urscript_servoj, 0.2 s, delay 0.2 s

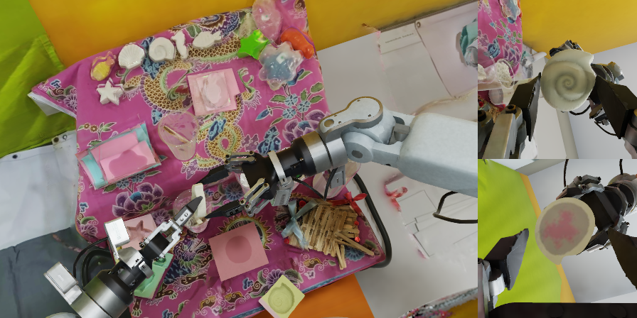R joints -12 38 -43 95 -112 4 46, 403 36 299, 0 99 -17, -94 6 34, 70. L joints 70 -36 -8 -112 -106 23 19, 403 55 296, 49 -87 -8, -24 -22 95, 48. Camera 136 75 1062, 38 -14 -91, -35 -94 0
servoj([-0.2179, 0.6550, -0.7541, 1.6621, -1.9605, 0.0687, 0.8031]) # right
rq_move(61) # right
servoj([1.2189, -0.6360, -0.1465, -1.9596, -1.8548, 0.3933, 0.3289]) # left
rq_move(122) # left

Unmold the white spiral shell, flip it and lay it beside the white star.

servoj([-0.2177, 0.6100, -0.7472, 1.6596, -1.9498, 0.0594, 0.8470]) # right
rq_move(60) # right
servoj([1.2269, -0.6245, -0.1536, -1.9557, -1.8581, 0.3971, 0.3496]) # left
rq_move(146) # left
